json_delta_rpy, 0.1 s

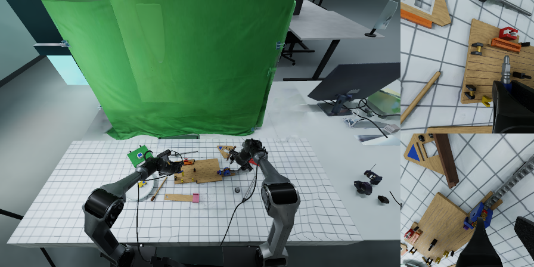R 402 -219 98, 10 19 -98, -69 -70 -20, 45. L 380 104 81, 34 -31 -89, 25 -88 40, 15. Camera -58 -43 899, 65 2 -76, 2 -100 -1

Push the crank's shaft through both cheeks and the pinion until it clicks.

{"right": {"position": {"x": 0.1, "y": -0.6, "z": -1.1}, "rotation": {"roll": 0.5, "pitch": 0.5, "yaw": -1.2}}, "left": {"position": {"x": 0.0, "y": -6.8, "z": -0.3}, "rotation": {"roll": -0.5, "pitch": -0.2, "yaw": -0.2}, "grip": 0.00}}
